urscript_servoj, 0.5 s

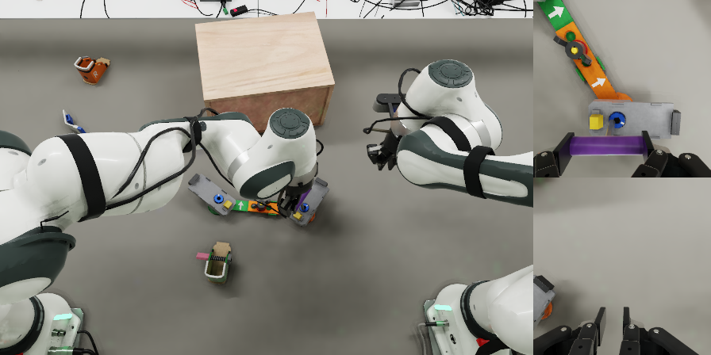R joints 26 -19 4 -154 2 135 30, 339 -325 174, 0 0 -100, -1 -100 0, 22. L joints -67 31 2 -100 -10 138 -113, 274 -114 116, -4 -15 -99, 82 -57 5, 72. Camera -60 -3 1028, 40 -3 -92, -3 -100 2
servoj([0.4519, -0.3271, 0.0755, -2.6809, 0.0283, 2.3551, 0.5275]) # right
rq_move(191) # right
servoj([-1.1636, 0.5383, 0.0326, -1.7533, -0.1772, 2.4104, -1.9744]) # left
rq_move(47) # left

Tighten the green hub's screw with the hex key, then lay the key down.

servoj([0.4519, -0.3243, 0.0750, -2.6769, 0.0282, 2.3551, 0.5275]) # right
servoj([-1.1620, 0.5558, 0.0298, -1.7531, -0.1665, 2.4453, -1.9607]) # left
rq_move(161) # left
